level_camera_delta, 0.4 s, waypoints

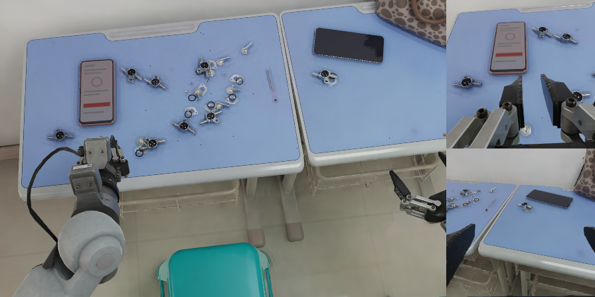R 345 930 368, -37 29 88, 93 4 38, 100. L -224 981 432, -10 59 80, 99 0 13, 18. Camera 1095, 0 92 39, 100 0 0

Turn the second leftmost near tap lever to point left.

L559537519471460491499
